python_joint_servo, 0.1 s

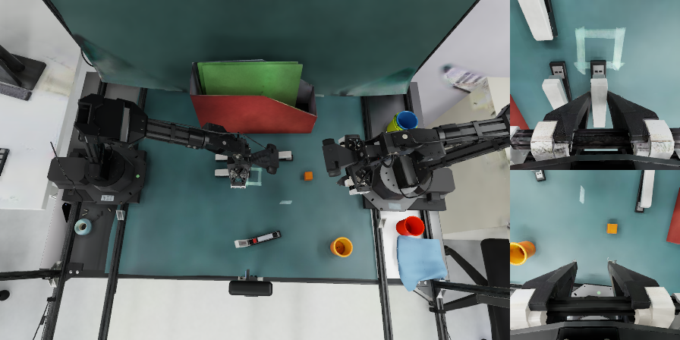R joints 9 -36 41 -1 70 1, -29 -241 204, -3 26 -97, 99 14 1, 41. L joints 3 21 10 0 60 2, 18 47 50, 0 2 -100, -100 -1 0, 20. Camera -268 -2 975, 30 -1 -95, 2 -100 1
right.servo_j([0.160, -0.625, 0.718, -0.021, 1.219, 0.018])
right.gripper.move(0.041)
left.servo_j([0.047, 0.362, 0.172, 0.004, 1.044, 0.033])
left.gripper.move(0.020)

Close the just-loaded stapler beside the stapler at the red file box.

right.gripper.move(0.042)
left.servo_j([0.046, 0.356, 0.197, 0.010, 1.009, 0.019])
left.gripper.move(0.000)
